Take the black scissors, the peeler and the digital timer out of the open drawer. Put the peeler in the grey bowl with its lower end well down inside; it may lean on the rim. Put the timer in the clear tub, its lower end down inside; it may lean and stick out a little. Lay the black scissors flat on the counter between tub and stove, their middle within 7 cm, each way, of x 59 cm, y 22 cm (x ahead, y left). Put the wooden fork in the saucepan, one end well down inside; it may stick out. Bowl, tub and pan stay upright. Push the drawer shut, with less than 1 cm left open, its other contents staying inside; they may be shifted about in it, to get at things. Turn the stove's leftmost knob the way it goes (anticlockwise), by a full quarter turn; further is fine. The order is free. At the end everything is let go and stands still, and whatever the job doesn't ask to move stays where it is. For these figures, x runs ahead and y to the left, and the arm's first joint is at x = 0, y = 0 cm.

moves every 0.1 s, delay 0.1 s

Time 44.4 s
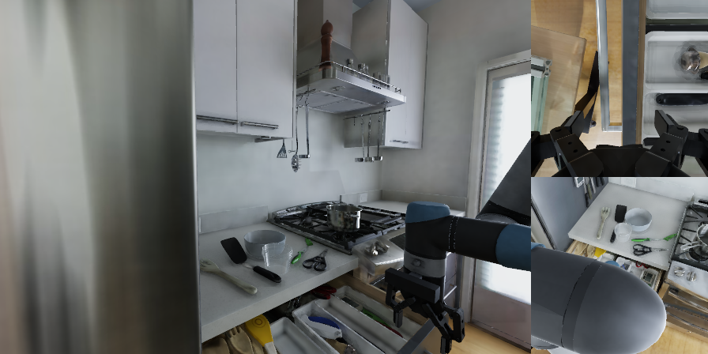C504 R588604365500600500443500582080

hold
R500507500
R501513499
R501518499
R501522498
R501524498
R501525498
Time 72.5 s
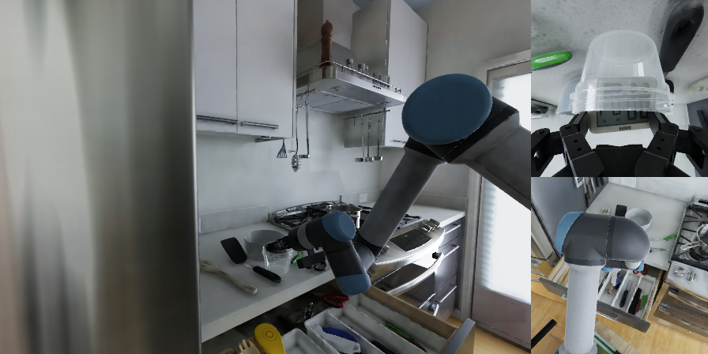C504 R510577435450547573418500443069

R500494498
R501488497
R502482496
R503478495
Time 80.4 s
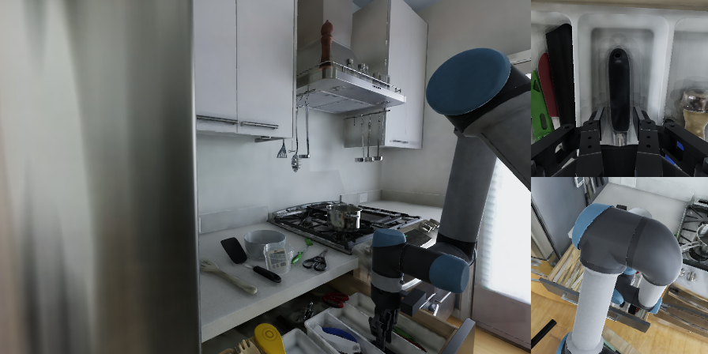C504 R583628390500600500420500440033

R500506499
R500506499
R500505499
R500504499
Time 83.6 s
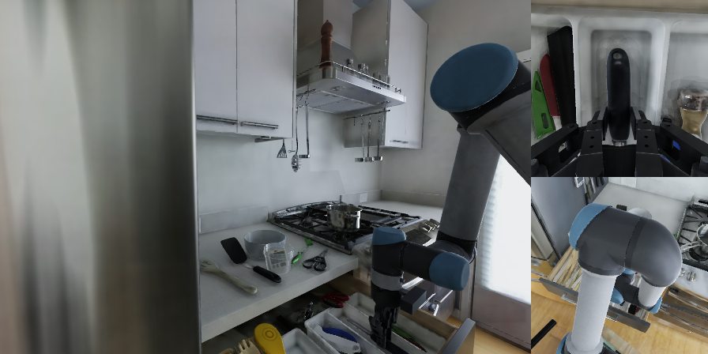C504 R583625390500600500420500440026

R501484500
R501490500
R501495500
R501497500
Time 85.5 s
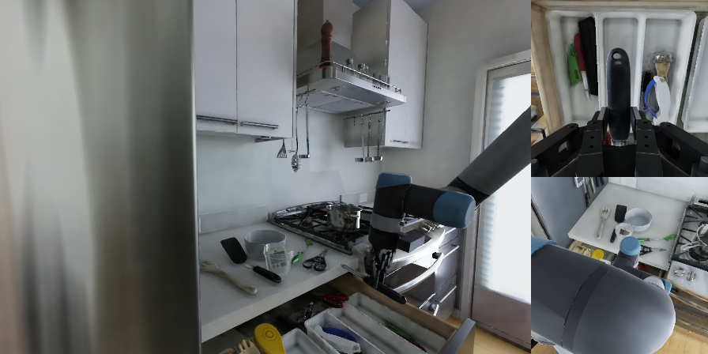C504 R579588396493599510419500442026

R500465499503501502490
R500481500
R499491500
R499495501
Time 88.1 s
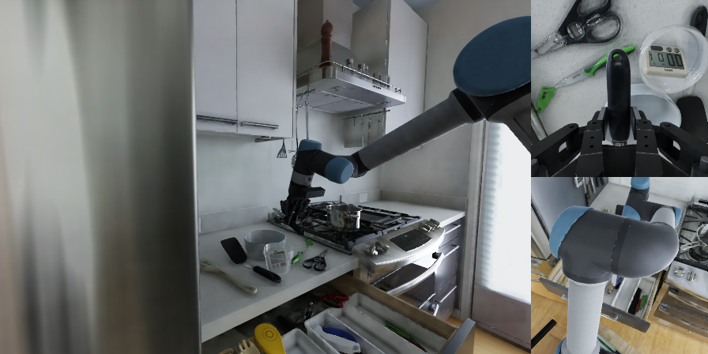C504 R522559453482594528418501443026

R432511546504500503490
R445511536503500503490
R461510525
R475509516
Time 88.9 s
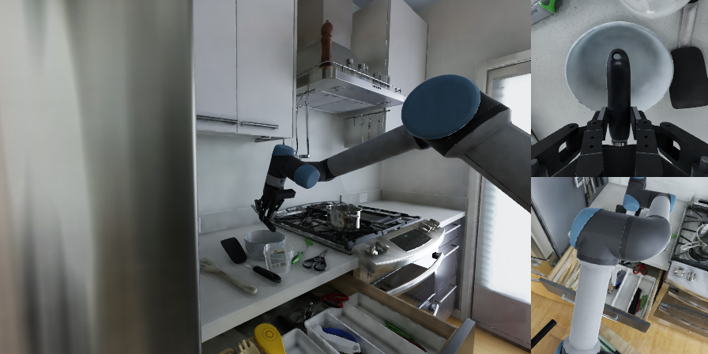C504 R500561468478592532418500443026

R500505500
R501504500
R501502500
hold
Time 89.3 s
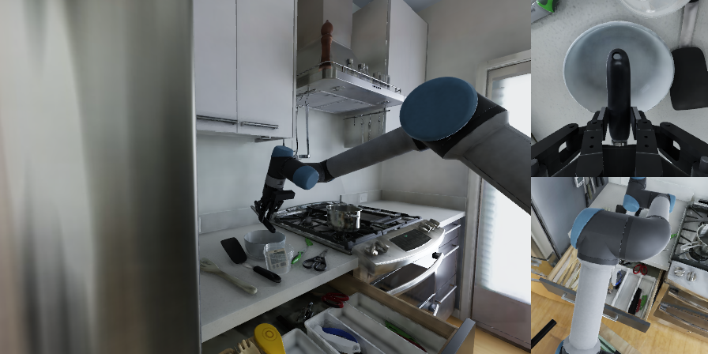C504 R499562468478592532418500443026

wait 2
R498520503
R493559509
R491578512
R492570510
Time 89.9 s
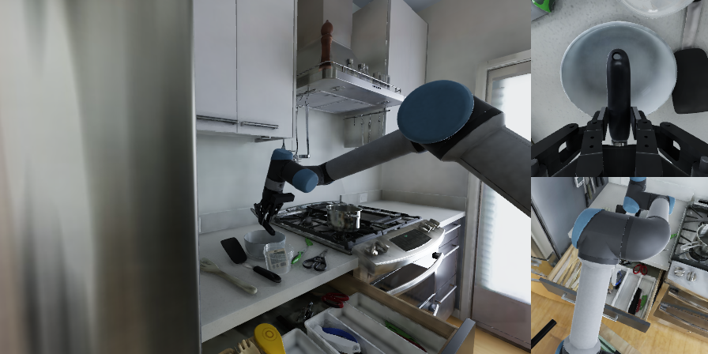C504 R499565469478592532418500443026

R494550507
R497529504
R498514503
R499505502
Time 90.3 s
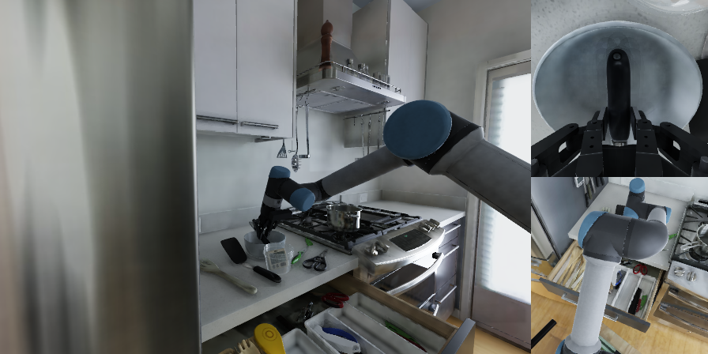C504 R497582471478592532418500443026

R499502502
hold
R499498501
R500498501
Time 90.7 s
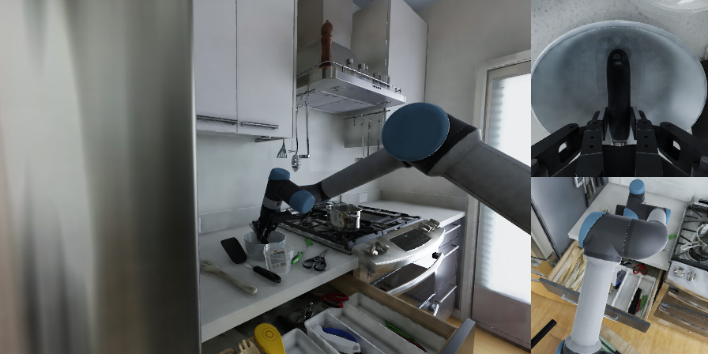C504 R497583471478592532418500443026

R500498501
hold
R500499500500500500517
R501499500500500500517
R501499500500500500517
R501499500500500500517
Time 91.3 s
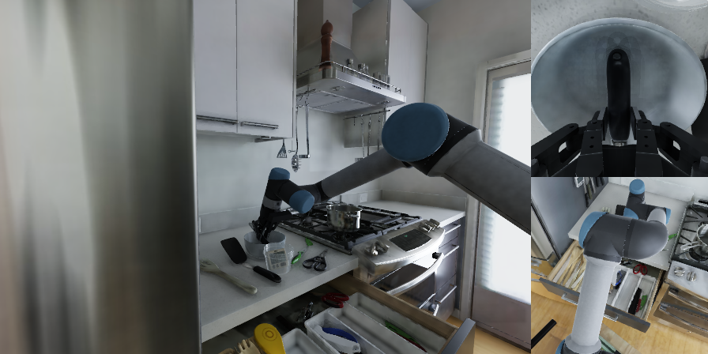C504 R497583471478592532418500443027

R501499500500500500516
R500499499
R500499499
hold
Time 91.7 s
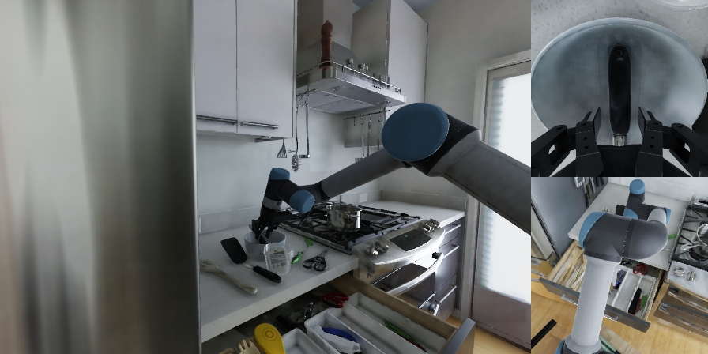C504 R497583471478592532418500443043

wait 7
R501495499
R501489498
R502483497
R502480496
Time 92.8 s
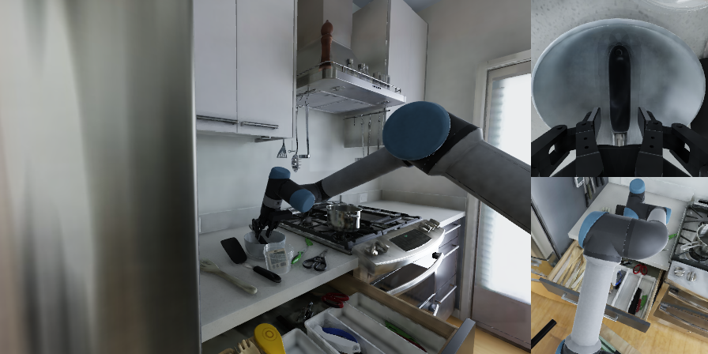C504 R497581471478592532418500443043

R503478496
R503477495
R503476495
R503476495
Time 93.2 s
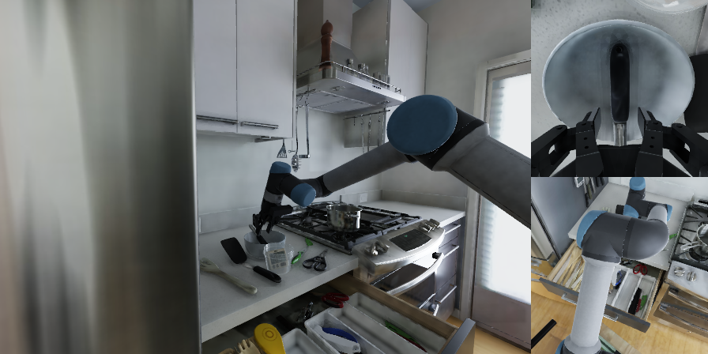C504 R498576470478592532418500443043

R503476495
R502476495
R502476495
R502476495
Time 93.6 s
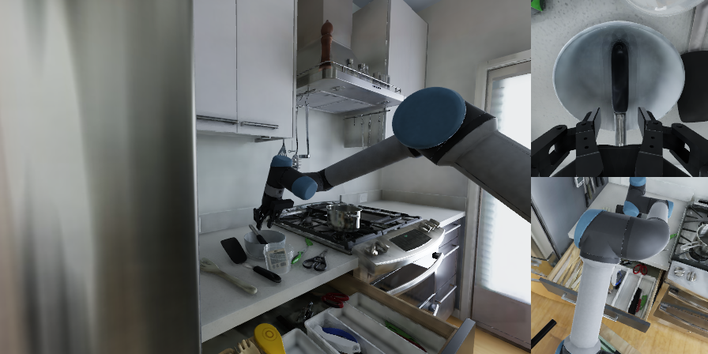C504 R499570469478592532418500443043

R502482496
R501488497
R500493498
R500496499
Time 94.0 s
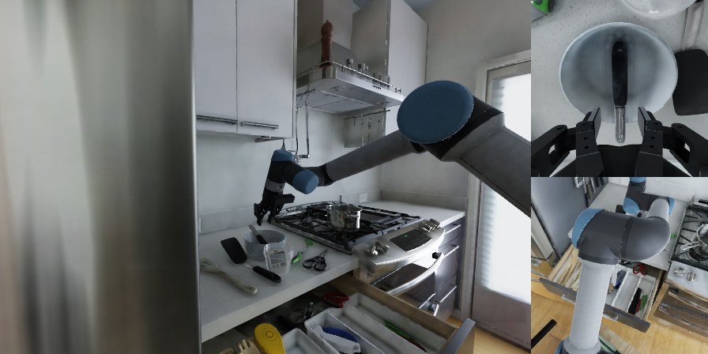C504 R499566469478592532418500443043

hold
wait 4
R500500496
R500499485499500500500
R501497468498500500500
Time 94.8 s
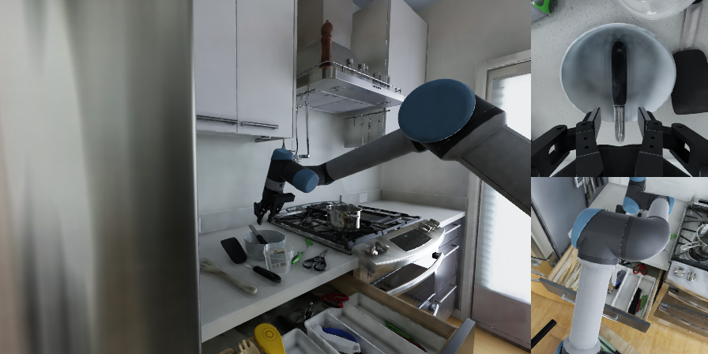C504 R499565468478592532418500443043

R503496447497500499500
R506495424495499499500
R512494401494499498500
R520495381493499498500
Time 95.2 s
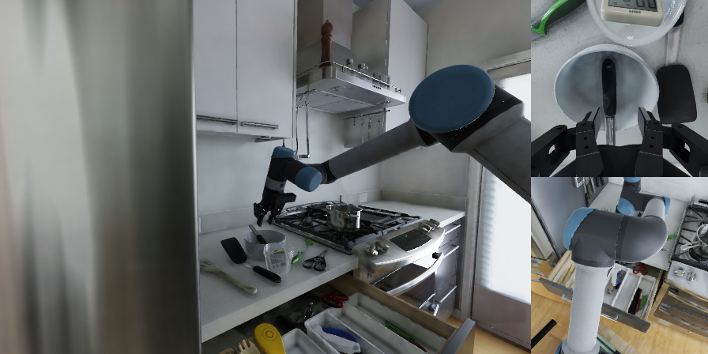C504 R500564457478593530418499443043

R530497363492499497500
R527499391494500498500
R536501381494500497500
R548505372493500497500
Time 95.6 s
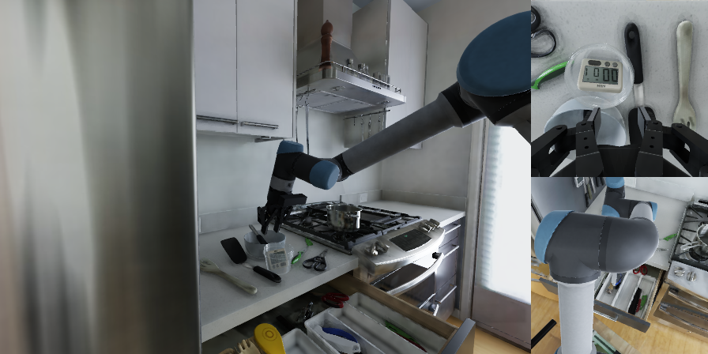C504 R505563428480595524418497443043

R541505397495500497500
R554509383494500497500
R567514374494500496500
R556513399495500497500
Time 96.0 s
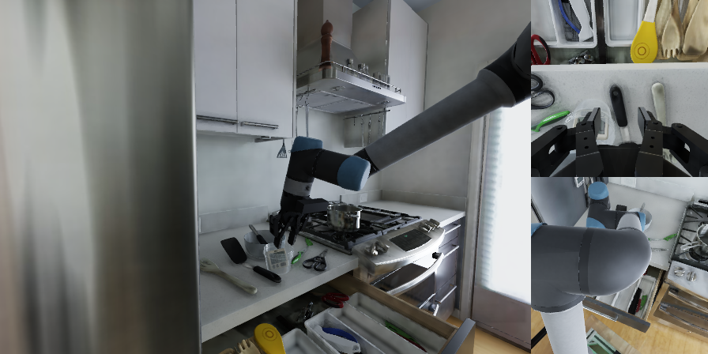C504 R514563404482596520418497443043

R570517389494500496500
R582522384494500495500
R568519408495500496500
R580524402495500496500
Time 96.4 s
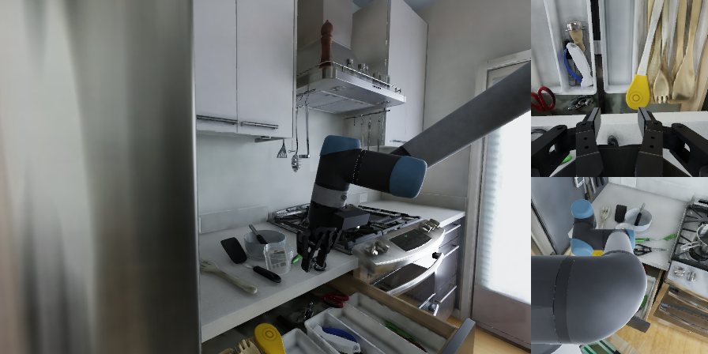C504 R530566377485598515418497443043

R589529402495500495500
R572524423496500496500
R580528421496500496500
R582530425497500496500
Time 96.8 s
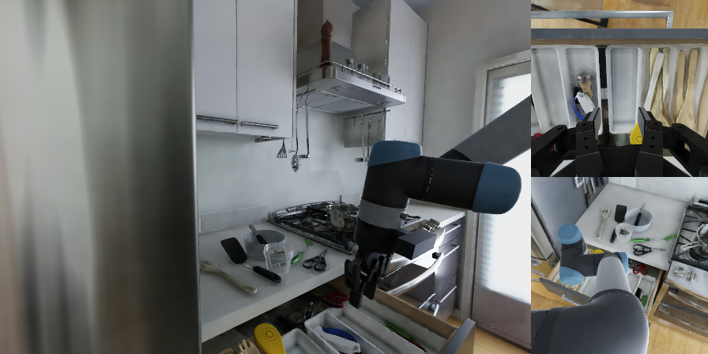C504 R549572353489599511418497443043

R586532427497500496500
R583532433497500496500
R572529445498500496500
R555522460498500497500
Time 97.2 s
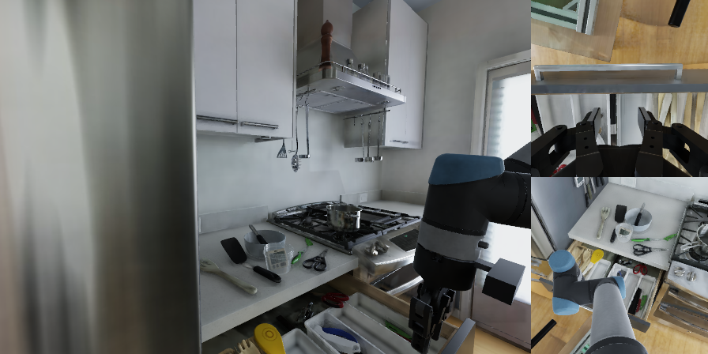C504 R571579334493599508418499443043

R536515474
R521509485
R511506492
R506503496
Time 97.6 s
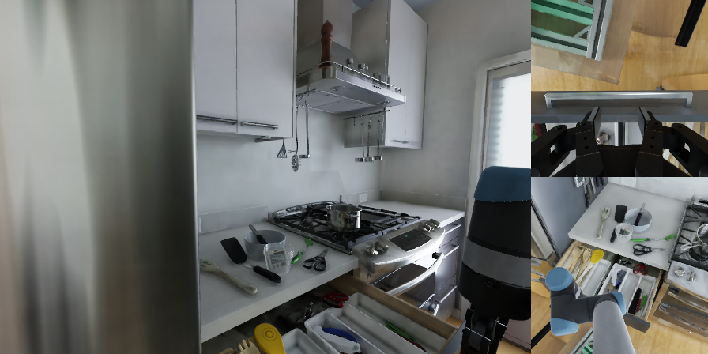C504 R581583326495600507418500443043

R503502498
R502502499
hold
hold
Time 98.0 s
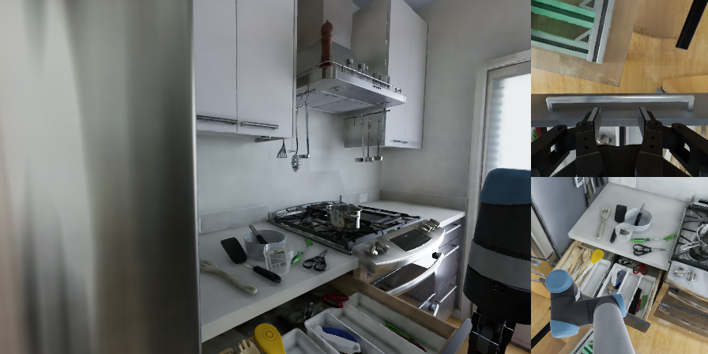C504 R582584326495600507418500443043

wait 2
R498502501
R496510502
R493521503
R490534504
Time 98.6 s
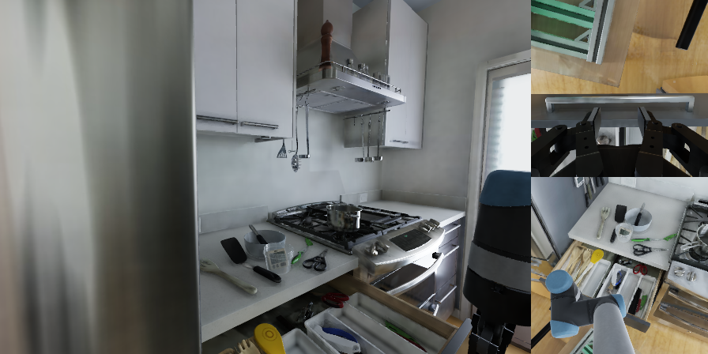C504 R582585326495600507418500443043

R489547504
R491557504
R494565502
R499568500
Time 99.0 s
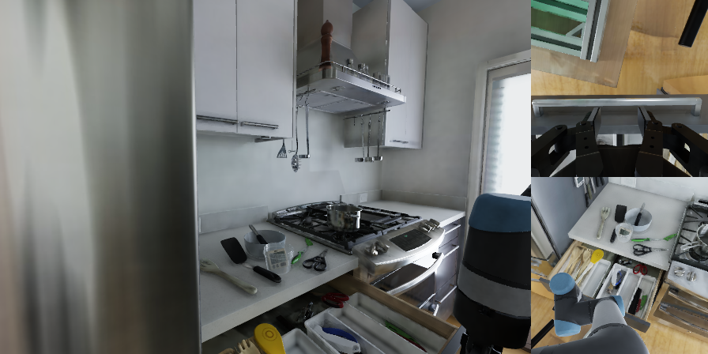C504 R579595327495600507418500443043

R503568498
R508564497
R511557495
R512547495
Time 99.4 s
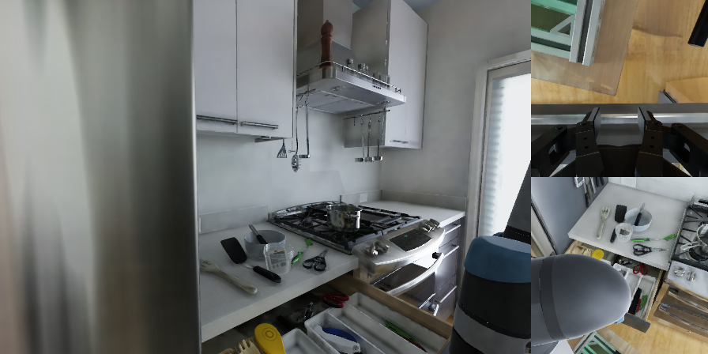C504 R579611327495600507418500443043

R510535496
R508522497
R505513498
R503507499
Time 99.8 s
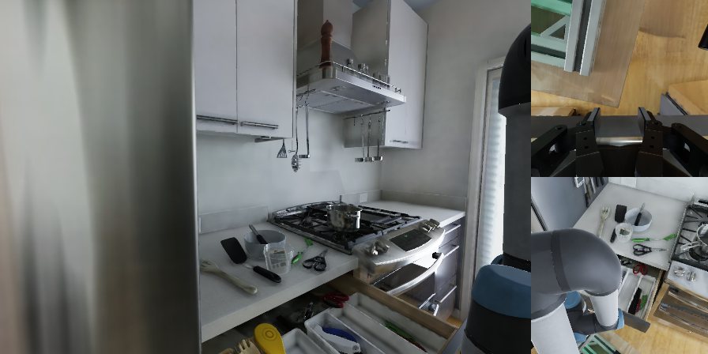C504 R582620326495600507418500443043

R501503499
hold
hold
hold
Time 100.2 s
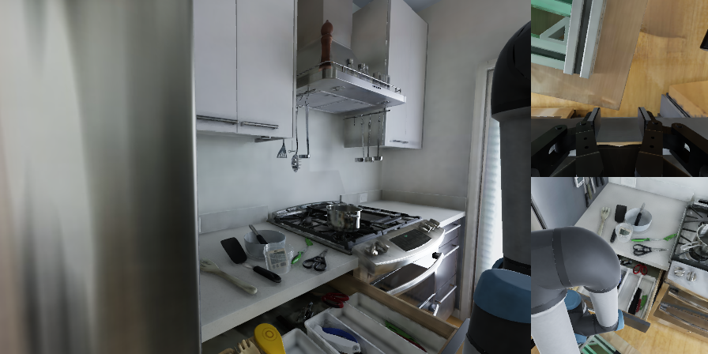C504 R582621325495600507418500443043

R498500504
R495500507
R493500511
R491500513
R490500514
R490500515
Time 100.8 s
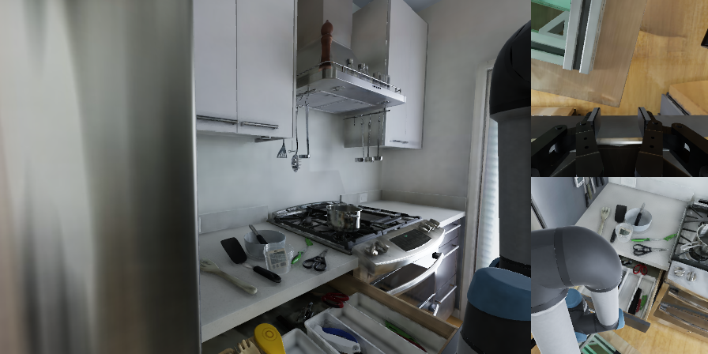C504 R581621327495600507418500443043

R489500517501500500500
R487500519502500501500
R486500520
R485500522503500502500
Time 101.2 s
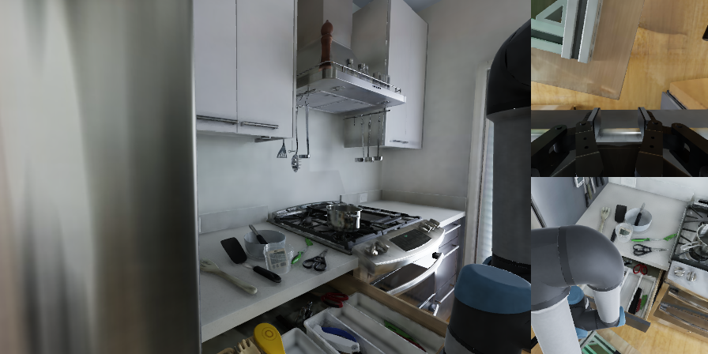C504 R579621330495600507418500443043

R485500523503500502500
R485500523504500503500
R484500523504501503500
R485499522504501503500
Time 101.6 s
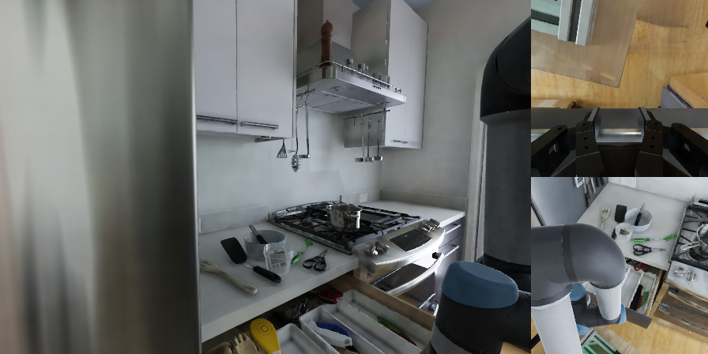C504 R575622335493599510418500443043

R485499522504501503500
R485499523504500502500
R484499523504500502500
R484499524504500503500
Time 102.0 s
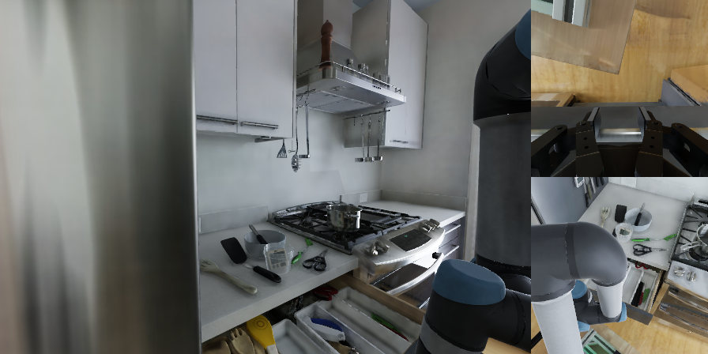C504 R572622340492599513418500443043

R484499524504500503500
R484499524504500503500
R484499524504500503500
R485499523503500503500
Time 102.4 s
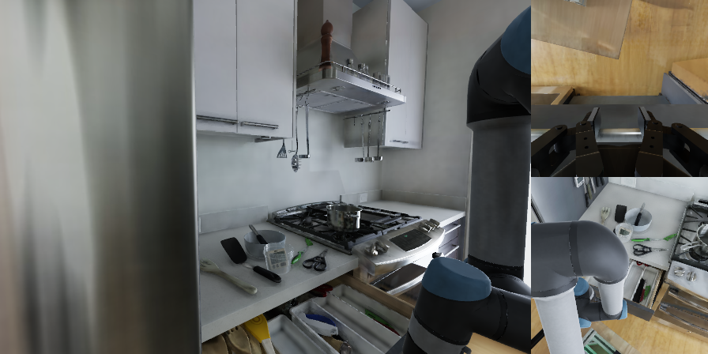C504 R569622345490598515418500443043

R484499523503500503500
R484499523503500503500
R484499523504500503500
R484499524504500503500
